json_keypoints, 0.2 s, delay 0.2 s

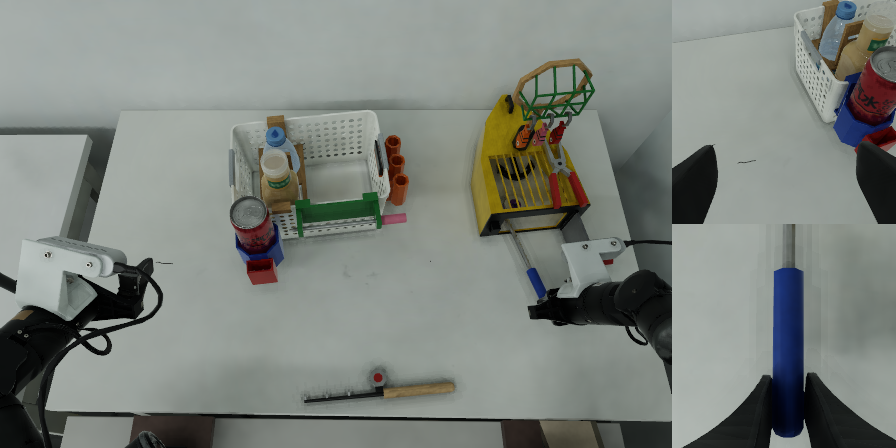R 255 -306 51, 28 16 -95, 20 -97 -11, 16. L 237 310 267, 80 -17 -58, -20 -98 0, 76. Camera 3 14 854, 44 3 -90, 2 -100 -3
{"right": {"points": [221.7, -325.2, 164.5, 251.5, -288.5, 52.8, 258.8, -323.3, 49.0]}, "left": {"points": [141.3, 329.4, 336.2, 227.7, 262.8, 266.9, 247.2, 356.5, 267.3]}}

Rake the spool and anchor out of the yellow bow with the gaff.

{"right": {"points": [219.3, -325.7, 161.8, 250.6, -296.7, 49.2, 254.4, -316.6, 47.0]}, "left": {"points": [141.3, 329.5, 336.3, 227.6, 262.7, 267.0, 247.2, 356.8, 267.4]}}
